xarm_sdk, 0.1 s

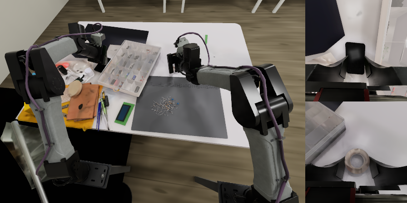R 588 -26 19, 81 39 -43, 44 -90 0, 76. L 575 406 18, 58 -14 -80, -23 -97 0, 54. Camera 62 2 564, 45 12 -89, 13 -99 -7
right.set_servo_cartesian([588.1, -25.5, 18.7, 179.8, -64.3, 26.1])
right.set_gripper_position(739)
left.set_servo_cartesian([574.5, 406.1, 17.9, 179.8, -37.0, -13.4])
left.set_gripper_position(523)

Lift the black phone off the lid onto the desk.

right.set_servo_cartesian([588.0, -25.5, 18.7, 179.7, -64.3, 26.1])
right.set_gripper_position(850)
left.set_gripper_position(654)
